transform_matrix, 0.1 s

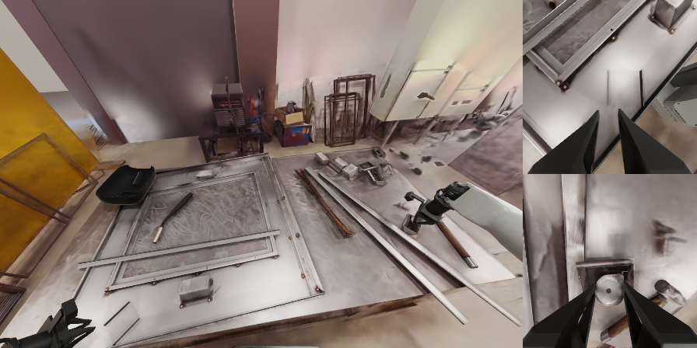R 585 -655 68, 11 5 -99, 65 -76 3, 41. L 210 600 68, 42 -31 -85, -59 -81 0, 28. Base. Camera 156 60 750, 74 1 -67, 1 -100 -1
right matrix: 0.756 0.646 0.108 0.585 0.645 -0.763 0.048 -0.655 0.113 0.033 -0.993 0.068; gripper: 0.041
left matrix: 0.689 -0.591 0.419 0.210 -0.502 -0.806 -0.312 0.600 0.522 0.005 -0.853 0.068; gripper: 0.028
base: 0.000 0.000 0.000

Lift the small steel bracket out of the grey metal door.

right matrix: 0.749 0.654 0.107 0.589 0.652 -0.756 0.059 -0.646 0.120 0.026 -0.992 0.051; gripper: 0.029
left matrix: 0.689 -0.596 0.413 0.220 -0.517 -0.803 -0.297 0.600 0.508 -0.009 -0.861 0.050
